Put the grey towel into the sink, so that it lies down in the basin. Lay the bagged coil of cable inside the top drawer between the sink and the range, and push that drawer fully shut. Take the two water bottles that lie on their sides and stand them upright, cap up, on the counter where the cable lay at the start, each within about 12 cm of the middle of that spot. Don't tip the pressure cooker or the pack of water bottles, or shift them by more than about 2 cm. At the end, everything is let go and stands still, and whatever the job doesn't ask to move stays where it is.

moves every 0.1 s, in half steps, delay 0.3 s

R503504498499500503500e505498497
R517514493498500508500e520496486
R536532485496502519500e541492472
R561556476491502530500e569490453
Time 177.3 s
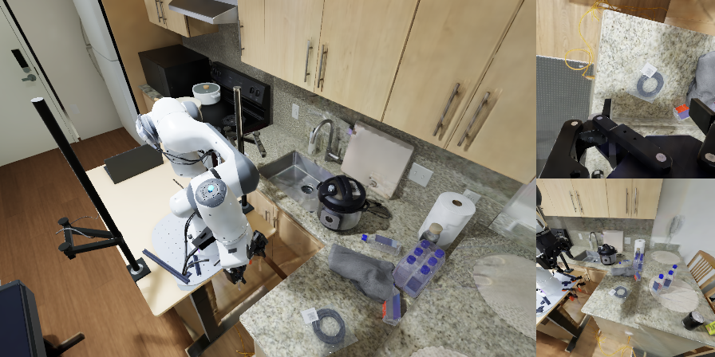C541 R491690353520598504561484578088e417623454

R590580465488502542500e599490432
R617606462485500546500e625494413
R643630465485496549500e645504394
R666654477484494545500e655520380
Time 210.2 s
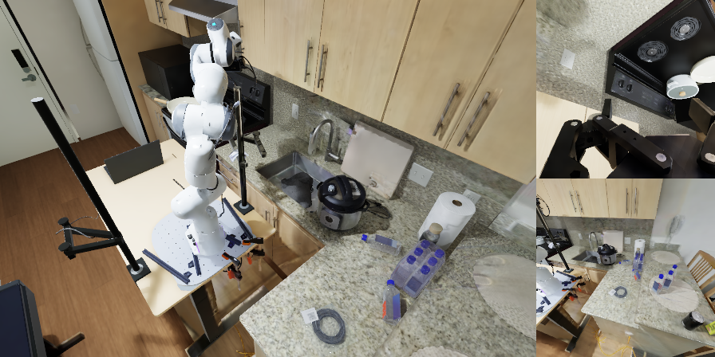C541 R453637614515576564401511510089e443624458

R434634630499490438500e389562621
R428658622497482442500e400580619
R426686616493474444500e408596618
R413740610487464441500e411618626
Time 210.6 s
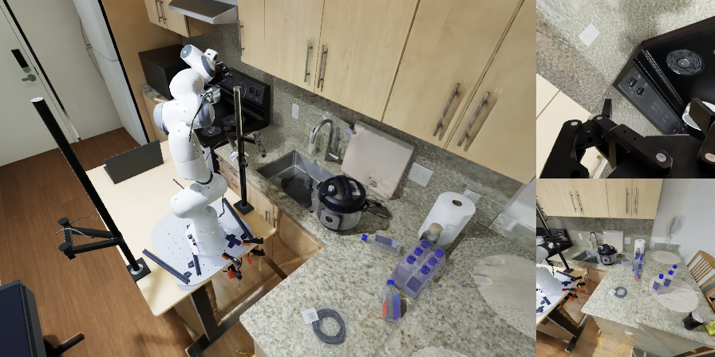C541 R438663637543564564415553505089e421628477

R432686585491474458500e434598598
R433724572489472462500e437614599
R436744556484466465500e446624595
R439784534476460465500e454638592
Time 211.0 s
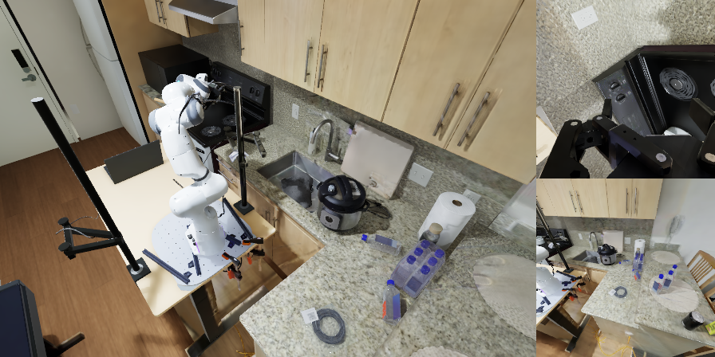C541 R428697651550556566434574488089e408640493

R453710527484472477500e467608569
R462716511483472482500e473614564
R464706498483472485500e479610555
R466712482479470487500e485610549
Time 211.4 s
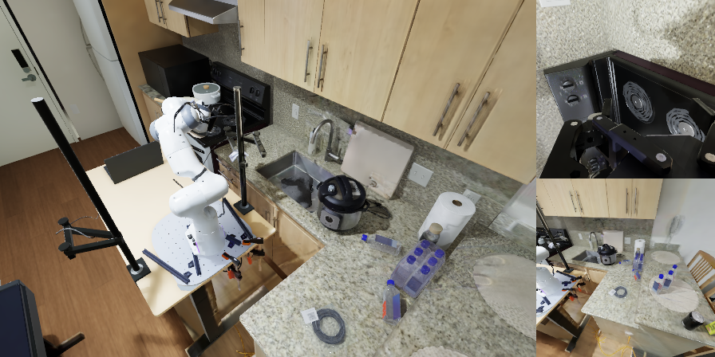C541 R421739654549556567453582466089e400656506

R472704473480474489500e490604543
R475664478486480493500e494590533
R477600494493486497500e499564523
R474536515501492502500e499536513
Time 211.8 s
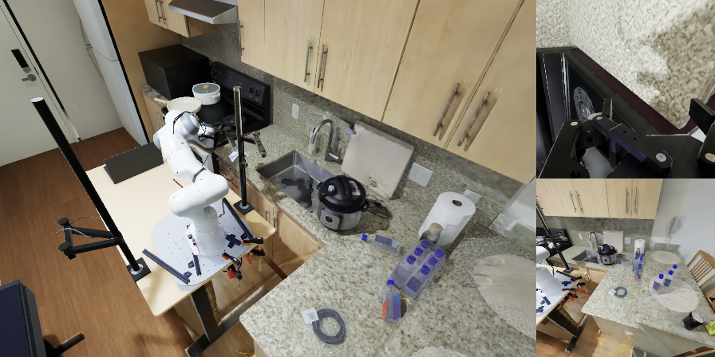C541 R419775648545562565467579448089e396671513

R473492531507496503500
R473472535509498503500
R475468534509498503500
R477472530509500503500
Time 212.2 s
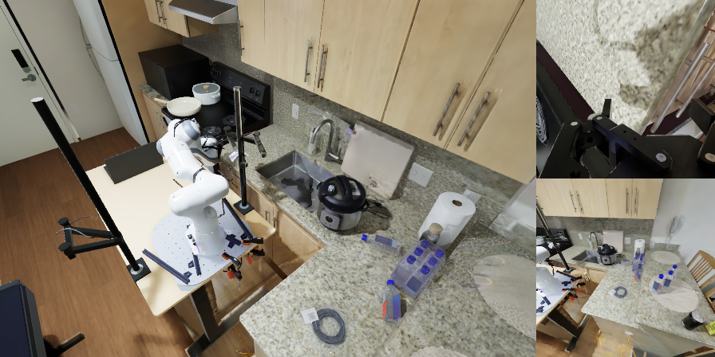C541 R419796641543566562474574439089e395681517

R478474527508500504500
R482478524507500503500
R488486515
R496494508
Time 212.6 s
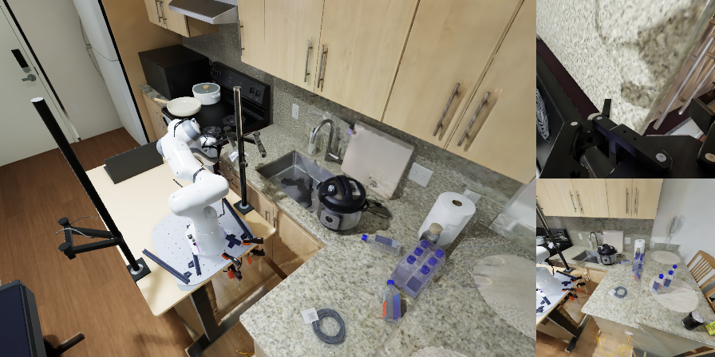C541 R418795643542566563474575439089e396681517

hold
R502504499
R502504496
R501504497
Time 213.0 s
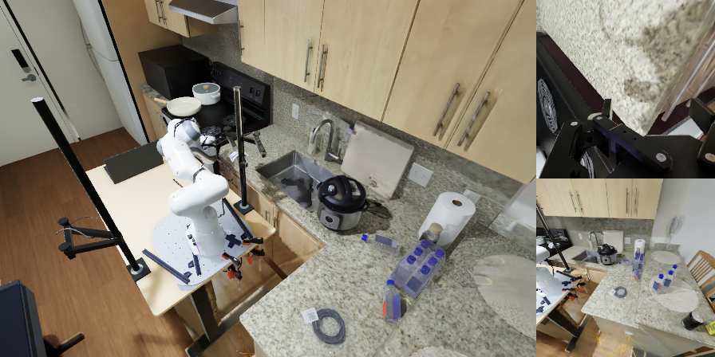C541 R416792646541564565473576441089e396681517

R501502497
hold
hold
hold
hold
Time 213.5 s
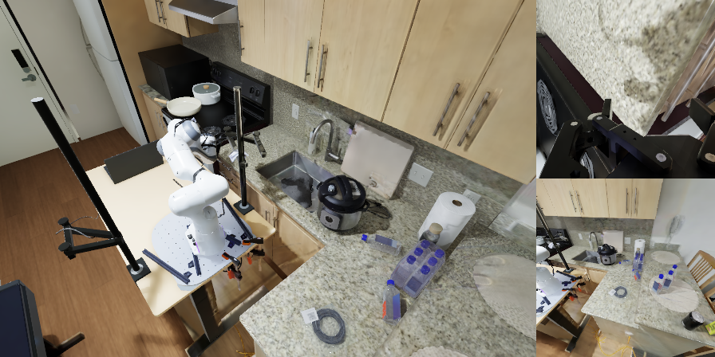C541 R416792646541564565473576441089e396682517

R510524508504500495500
R519550514509500492500
R527572522511500488500
R529586529514498485500
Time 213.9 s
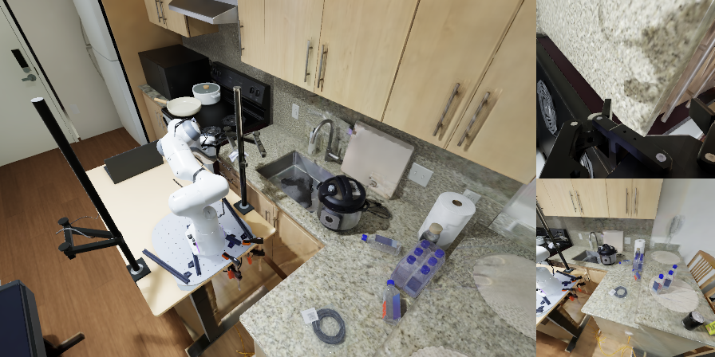C541 R416793646541564565473576441089e396683517

R524586535515496483500
R517580539515496483500
R506552534513494487500
R503526537512494492500
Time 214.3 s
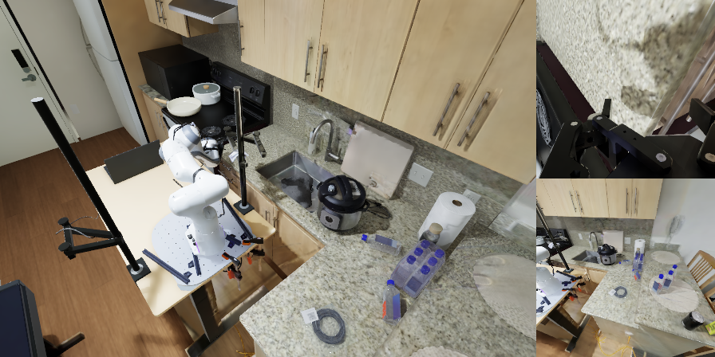C541 R421802646545560566475579444089e395691519

R508506536508496494500
R516494538505496497500
R519494535
R523496533
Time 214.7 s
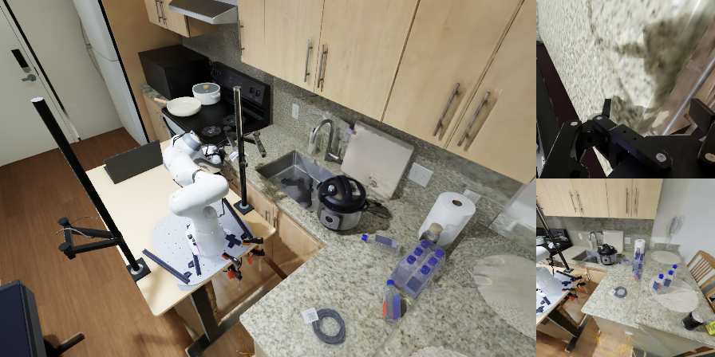C541 R424812649548555568480583447089e395704520

R522500529
R516502523
R512502521
R507502517
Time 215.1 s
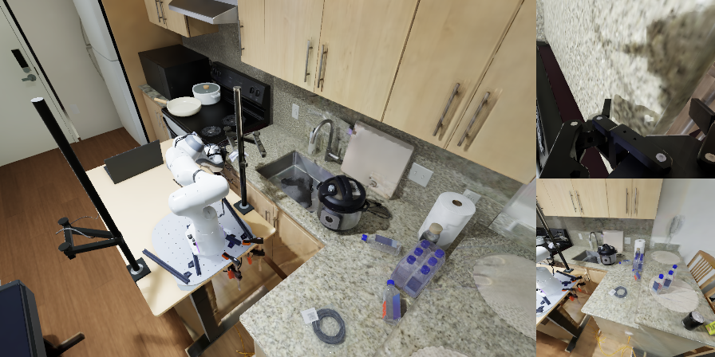C541 R427812653548553570480584449089e398706521

R506502515
R502506511
R500508507
R498512504
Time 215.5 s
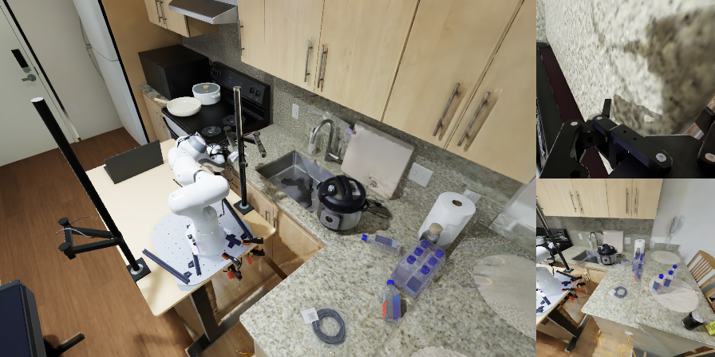C541 R429812655548553570481584450089e400708522

R498512504e515506504
R499512503e516504506
R501512502497500499500
R503516498
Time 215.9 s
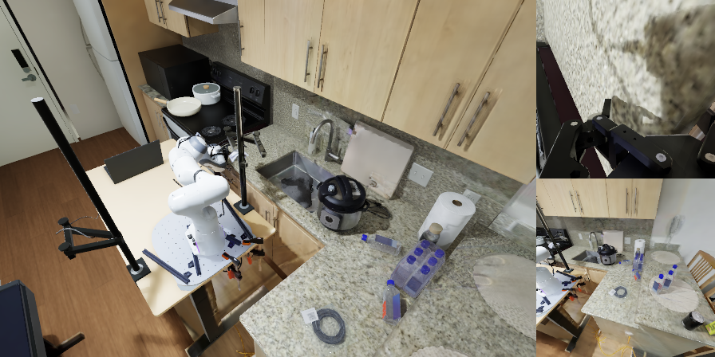C541 R429813655548553570481584449089e401709522

R505520497
R505520497
R505520497
R505520497
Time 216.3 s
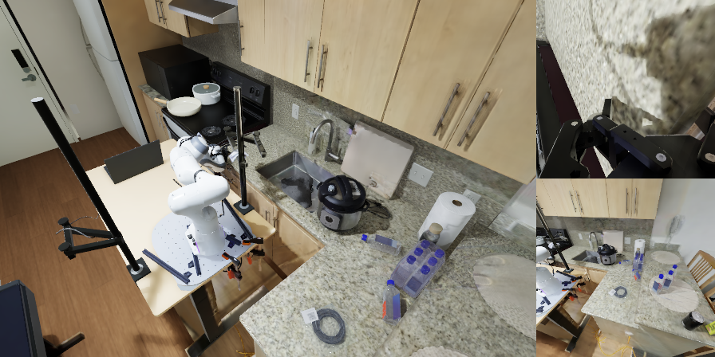C541 R429813656548552570482584449088e402709523

R505520497
R505520497
R505520497
R504520495
R505520497
R500526493495498506500
R495532489493498507500
R488538486492498510500
R483544482492496510500
R478548479491496511500
R500500500500500500500
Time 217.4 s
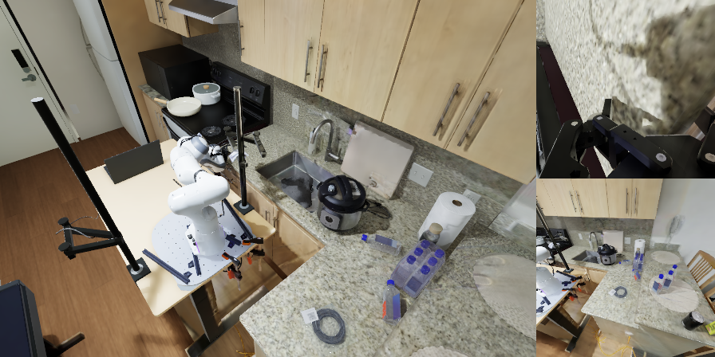C541 R429813656548552570481584450088e402709523

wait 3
R496506498
R493510493497498502500
R489516491
R487520487496498505500
R483526485495496506500
R479530483493496507500
R475536478491496508500
R471540476490494510500
R464540469489494512500
R458542463489494512500
R451542456487496513500
R447542451487496513500
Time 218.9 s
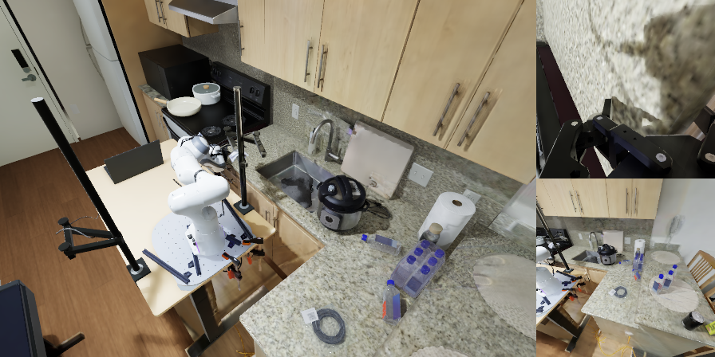C541 R428814656548553570481584450088e403709523

R441542446486496515500
R438542441486496515500
R434542439484496516500
R433542437485496517500
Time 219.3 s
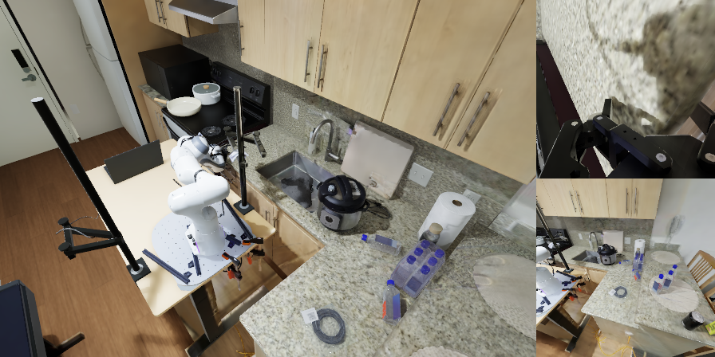C541 R427814655547554570480584449088e403709523

R433542437485496517500
R434542436485496517500
R446532445487496513500
R456524453489498512500
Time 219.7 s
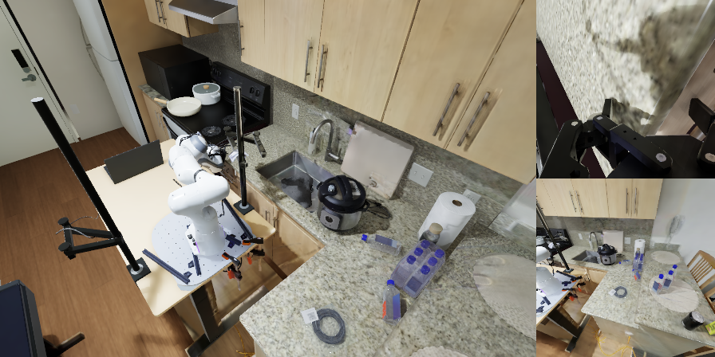C541 R423814652546556569478582447088e400706522

R474508469491498508500
R490494482495498506500
R492476488487494502500
R489458491479490497500
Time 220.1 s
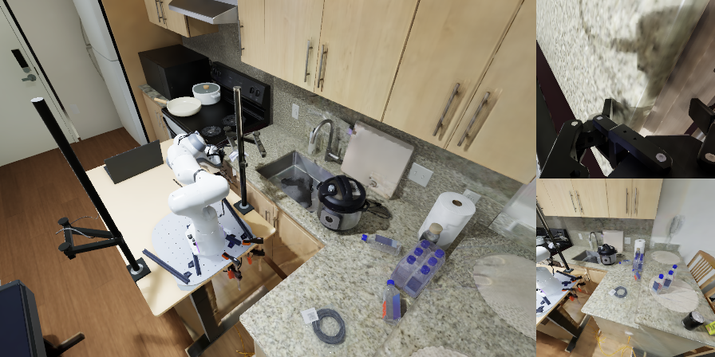C541 R420815650545558568477581446088e399704522

R482448491467482491500
R479440487461478488500
R478452481457472486500e527420504
R476468475455466487500e523434501
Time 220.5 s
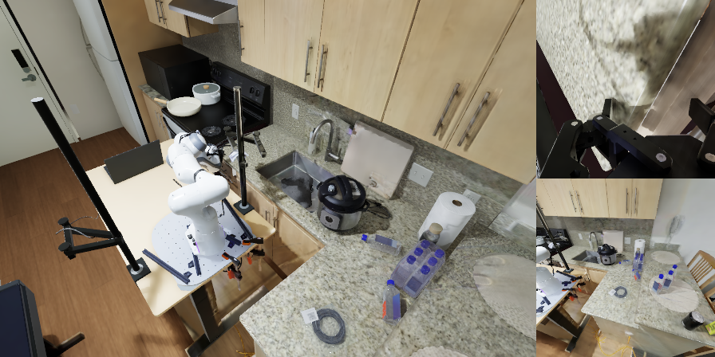C541 R419814650544559567479580444088e399703522

R475486471454462485500
R471500469455460487500
R474502472457460486500
R476498475457460486500e517470500
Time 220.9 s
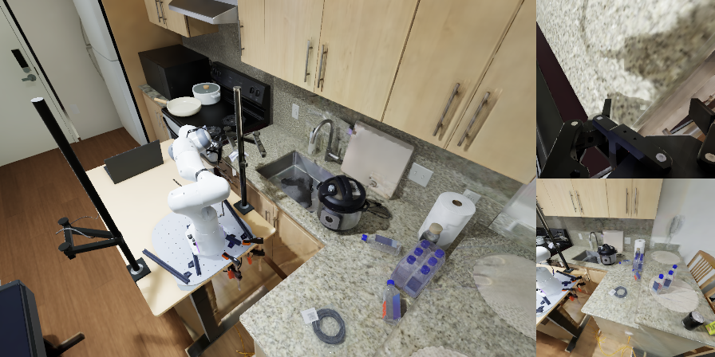C541 R416807652540568562495569428088e406694524

R475494481458458488500
R470494481459458487500
R473494482469468490500
R475494485472468490500
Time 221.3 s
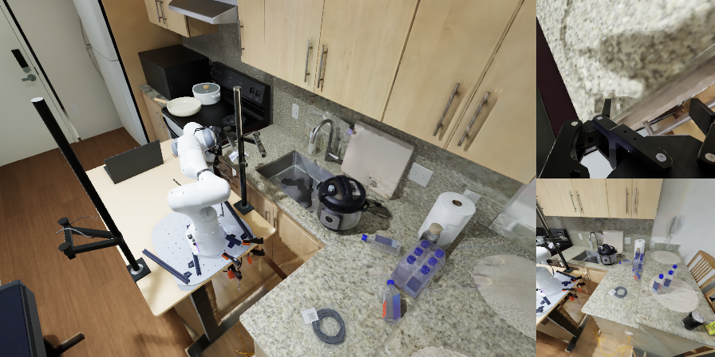C541 R413808650534577554514553416088e410692525

R475492488469466490500e481494494
R477492491474472491500
R472490495474470491500
R471492496473466489500
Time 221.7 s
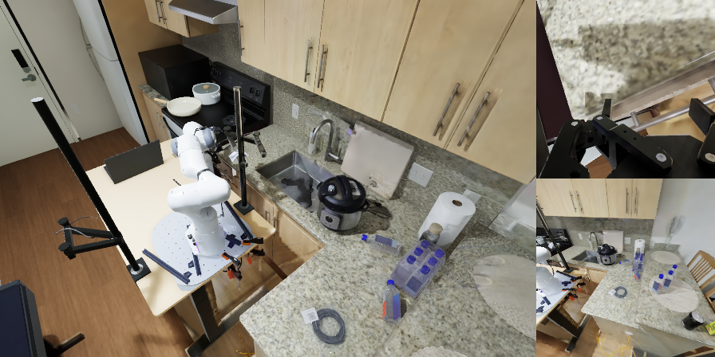C541 R411808649530583547530538413088e409691525

R476496497477472491500
R480498499485480496500
R484500501492488498500
R487504502496492501500e486510497
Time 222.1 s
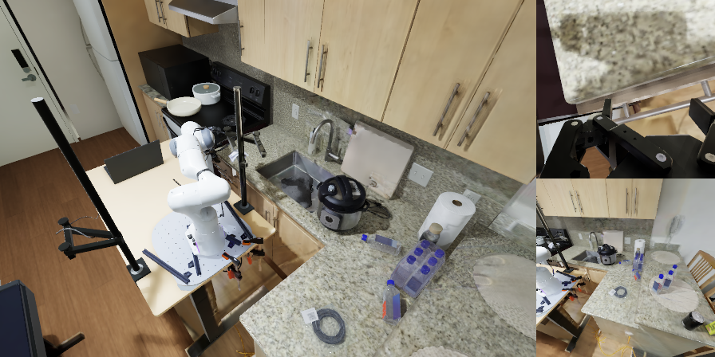C541 R409807647529587540543525413088e408691524

R487504502496494501500
R488504503498494501500
R491502504
R496500505
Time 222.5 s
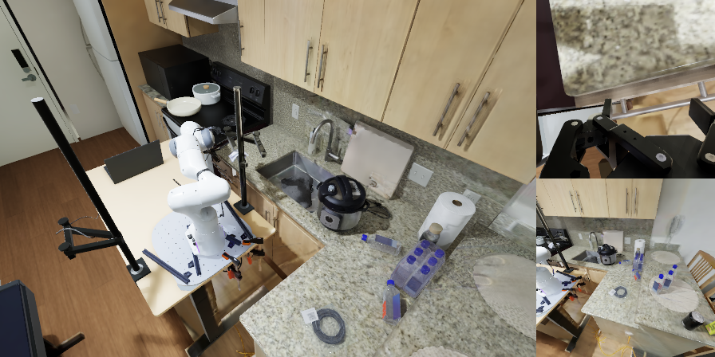C541 R408807647529588537548521414088e408691524

R501498504
R503498505
R504498502
hold
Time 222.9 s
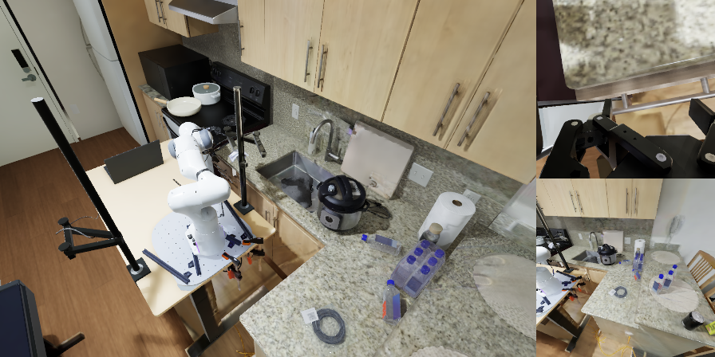C541 R406807647527589537550520415088e406693524

hold
hold
hold
R496522501493486505500
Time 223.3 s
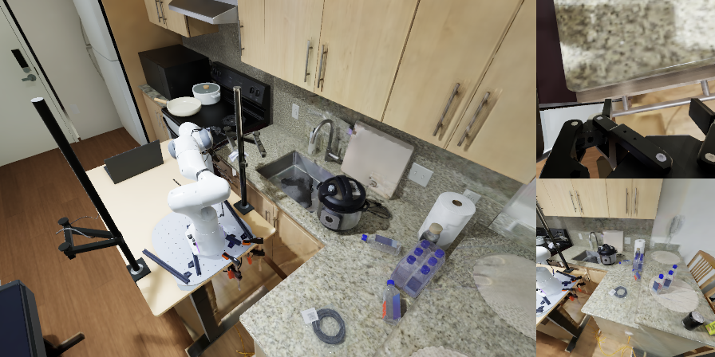C541 R407807648528589537550519415088e406693524

R494546499487472509500
R493566500480460514500
R495576503479454515500
R498562511485464510500
R501542516491476508500
R501524516496488505500
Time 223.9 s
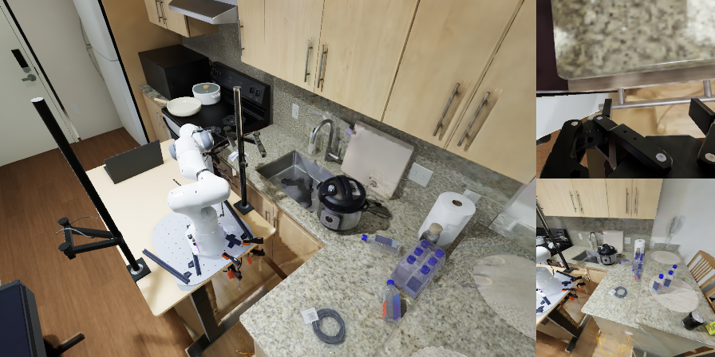C541 R406811646522591534557516420088e407695524

R501512516498494504500e499540498
R505508514e493536497
R506506513
R503510508
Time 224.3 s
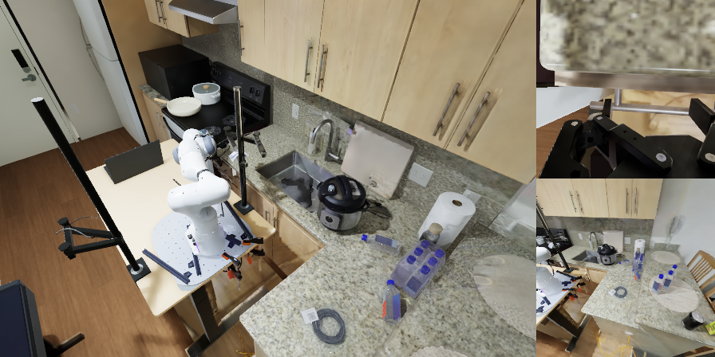C541 R407819648513594532568515429088e409703525

R503512505
R506514501
R506516498e489532495
R505516497494500499500e487532495
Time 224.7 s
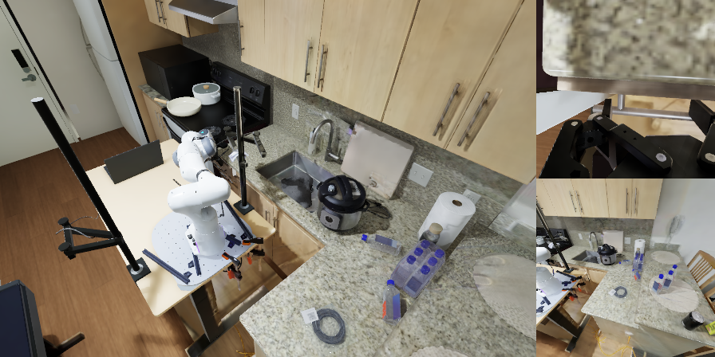C541 R407820649512594533569516429088e408707525

R505514497
R502516496
R504516495
R502516492493502500500
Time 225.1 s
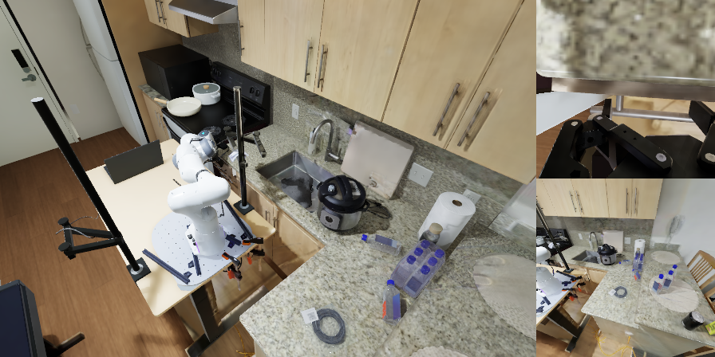C541 R407822649511594532569516429088e406710524

R499514491492504503500e495522496
R490514485491504504500e491518494
R482518481491504504500
R474518472491502504500
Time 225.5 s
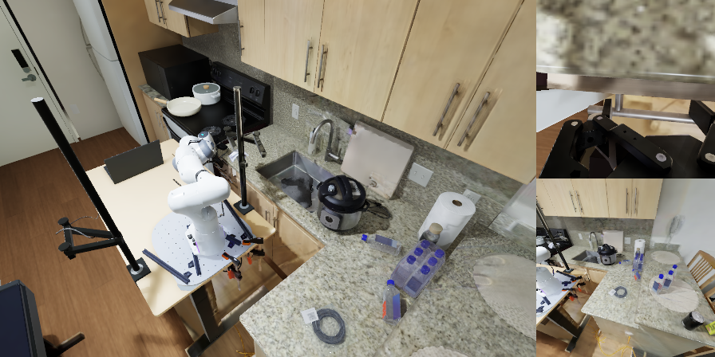C541 R407824649512594532569515430088e405712524

R464520464490504507500
R458518456488504508500
R454516447488504508500
R448514441487504509500
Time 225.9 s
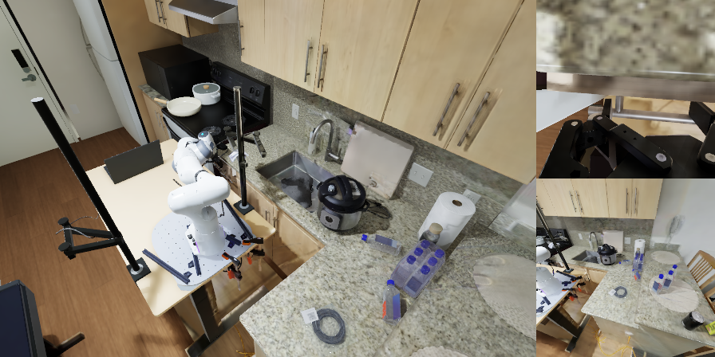C541 R406824649511594531569515429088e404713523

R442514436488504511500e450464483
R437514432486504512500e446462481
R434512429486504512500
R434512429485504510500
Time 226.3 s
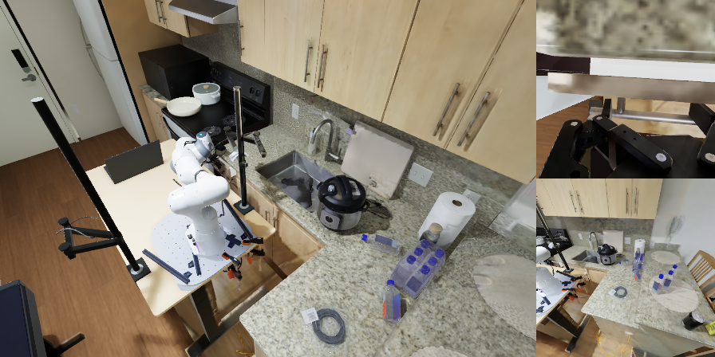C541 R403825646510595530569515429089e402712522

R434512429486504512500
R459500450491502508500
R481488472495502506500
R495458486496502508500
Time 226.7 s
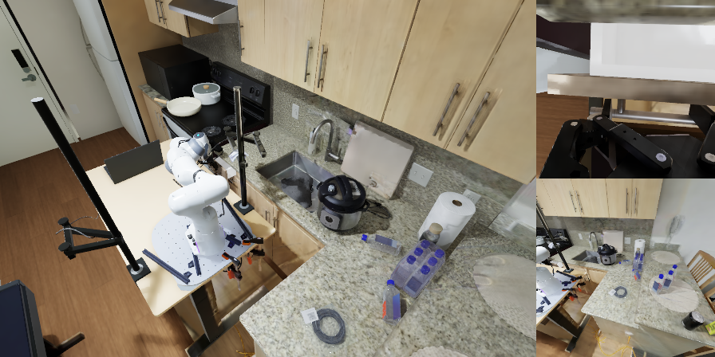C541 R397825642509596528568514429089e396709520

R504430495498504508500
R507392495498508511500e486404490
R509366489495510513500e485380486
R515390480492510510500
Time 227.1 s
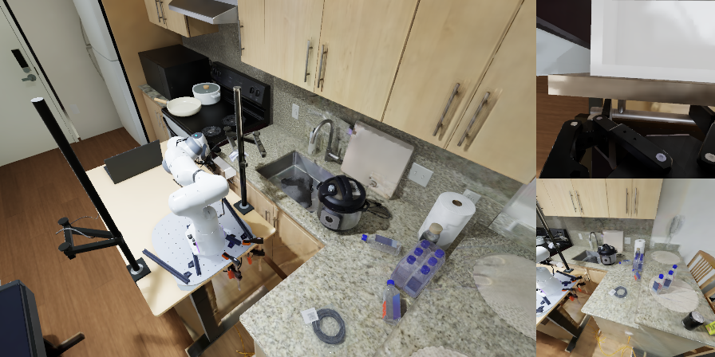C541 R394824640508596527568515428089e394707519

R520426472492506506500
R519466463491506504500
R515494458489504502500
R509504460488504501500
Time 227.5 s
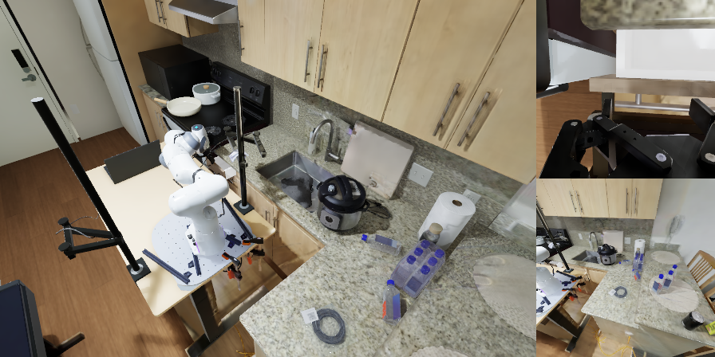C541 R393809644504595530565520427089e393699519

R507502464491502501500
R505496472491502501500
R507494478494502502500
R505494487
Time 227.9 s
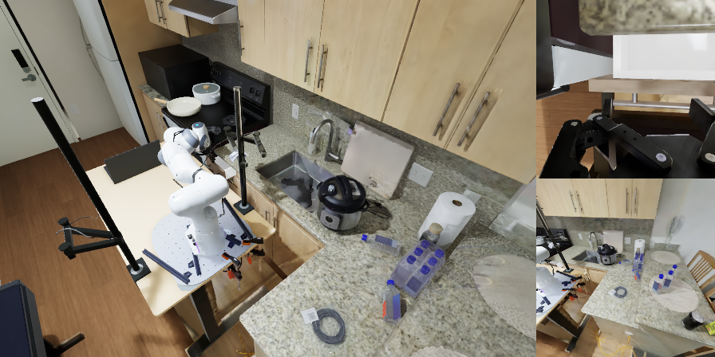C541 R395807642504596528565519426089e392695518

R505496494
hold
R498504501
R497506502
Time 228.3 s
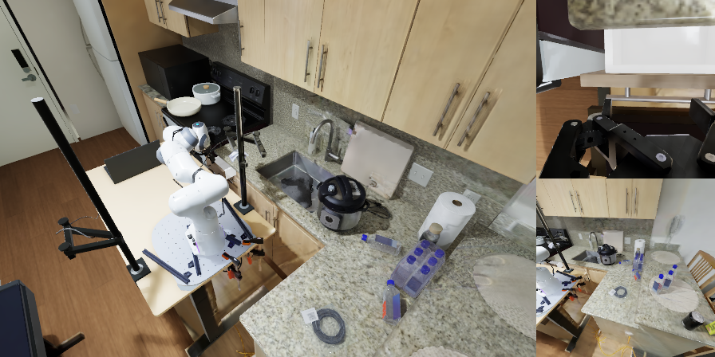C541 R395806639503597525564517425089e392692518

R498506504
R500504507
R503502508
R503502508
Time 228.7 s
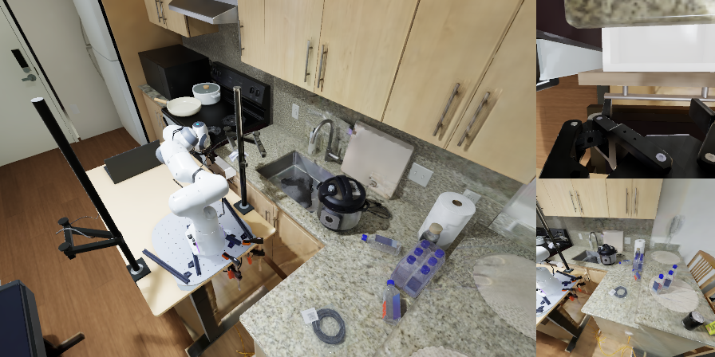C541 R395806638503597525564517425089e392691517

R503502508
R503502508
R503502508
R503502508
R503502508
R502502506
R500502507
R499502506
R499502506
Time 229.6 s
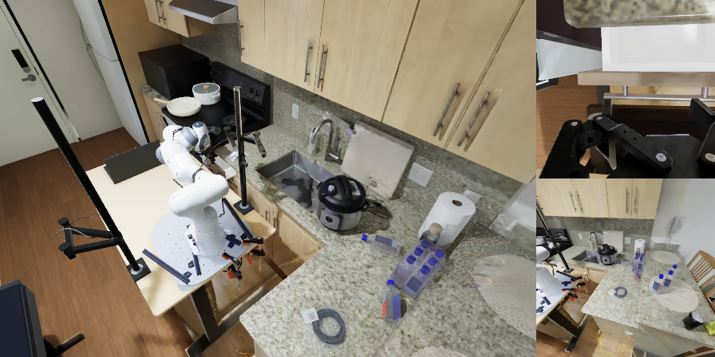C541 R395806638503597524564517425089e392691518

R499504503
R499504503
hold
hold
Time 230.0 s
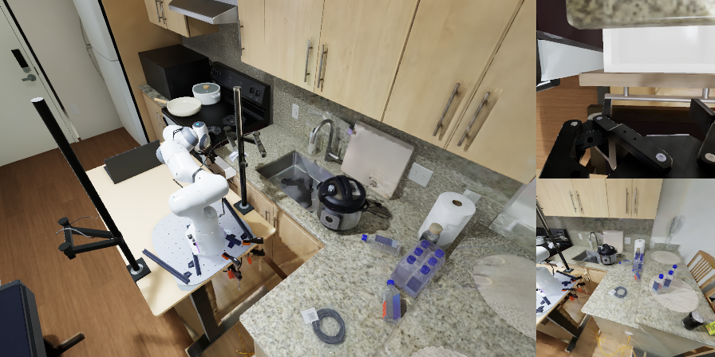C541 R395806639503597525564517425089e392692518

hold
hold
hold
R521500520498504504500
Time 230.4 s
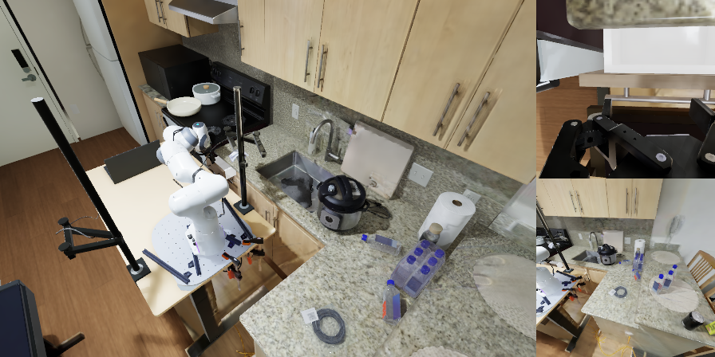C541 R395806639503597525564517425089e393692518

R541502542497508507500
R545504545495510506500
R553512553491512508500
R552520559492512510500
R532520546493508507500
R514536531496506505500
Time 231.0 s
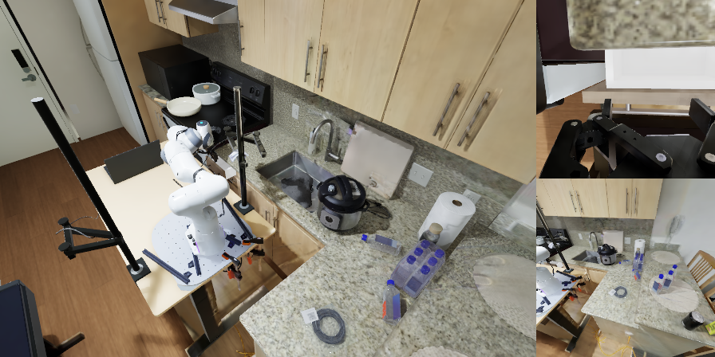C541 R401806644502597525562519424089e397696521

R497550517
R486560507
R485564503
R483546497
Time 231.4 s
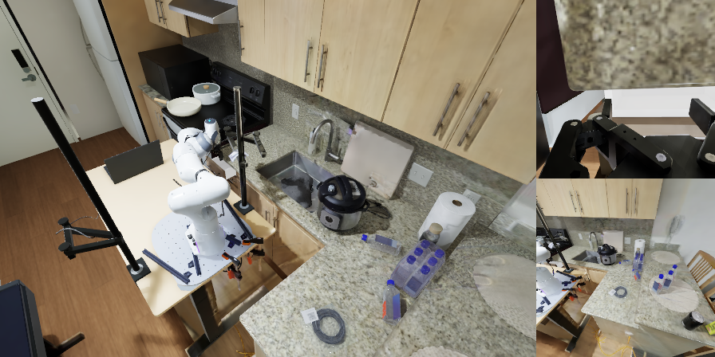C541 R409808650500597523558519421089e406703524

R481526494495500503500
R477508491
R474494491
R474490486495502503500
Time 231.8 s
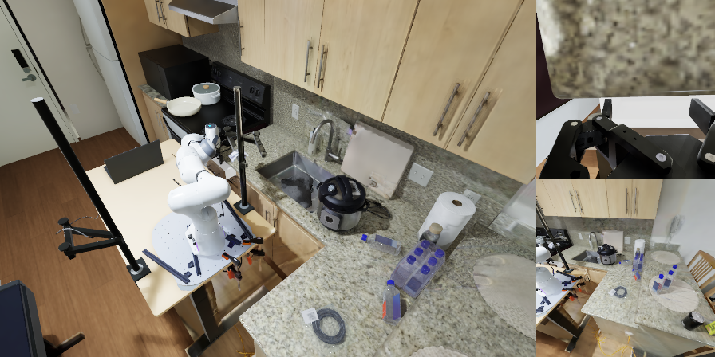C541 R408817651500597523558519421089e409713525

R475490481494502502500
R469490475493504505500
R467490469493504505500
R461490461490504507500
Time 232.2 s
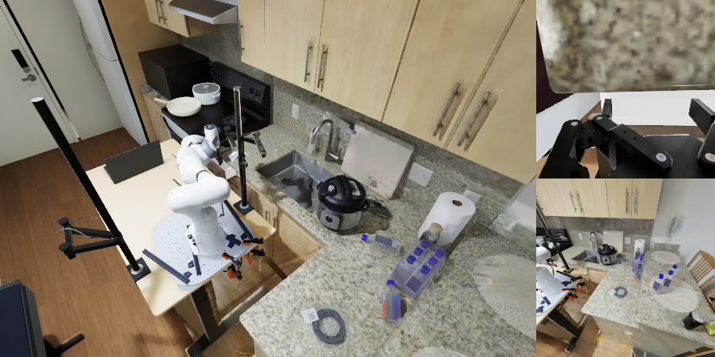C541 R405818650499597523558520421089e409714525

R459488453488504508500
R453488449488504511500
R446488442488504511500
R440488440486504512500e444442485
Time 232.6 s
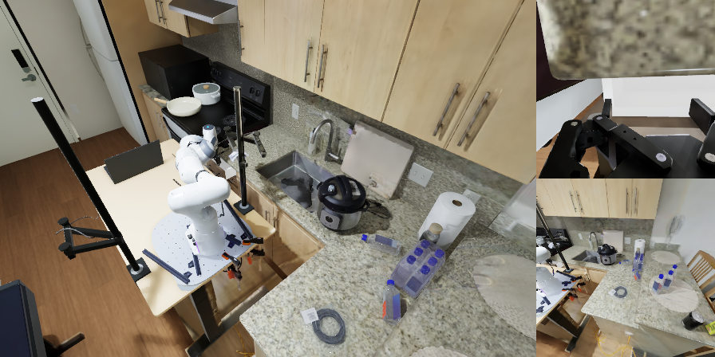C541 R402819649498597522559519421089e408713524

R437488436486504512500e443442483
R436488435486502512500
R439488432485502513500
R453482442486500512500
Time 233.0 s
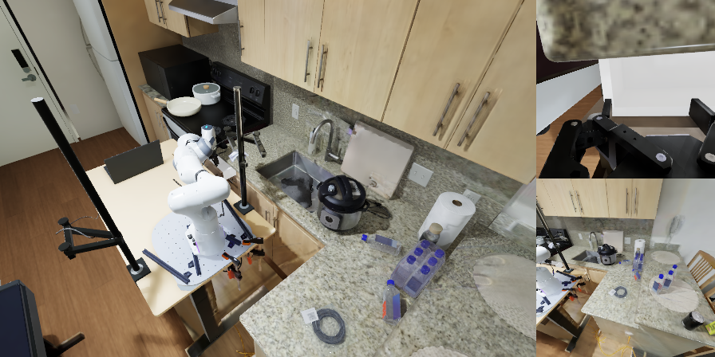C541 R399819646496598520557519420089e406711524

R466478450488500511500
R490466468492500506500
R509456484493500505500e481458494
R514418488492502506500
